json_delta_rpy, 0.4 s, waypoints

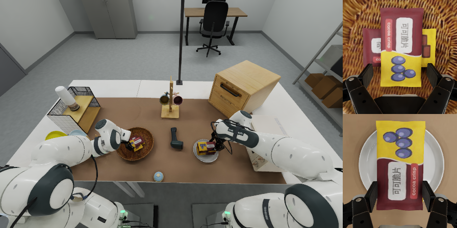R 387 -260 79, -4 33 -94, 100 7 -1, 66. L 419 329 38, 16 -23 -96, -84 -55 -1, 87. Camera -81 17 964, 65 1 -76, 1 -100 -1

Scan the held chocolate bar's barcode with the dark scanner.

{"right": {"position": {"x": 2.3, "y": 8.3, "z": 40.4}, "rotation": {"roll": 4.3, "pitch": -0.2, "yaw": -0.9}, "grip": 0.30}, "left": {"position": {"x": 2.1, "y": -21.5, "z": 46.4}, "rotation": {"roll": 0.9, "pitch": 1.5, "yaw": 5.2}, "grip": 1.00}}
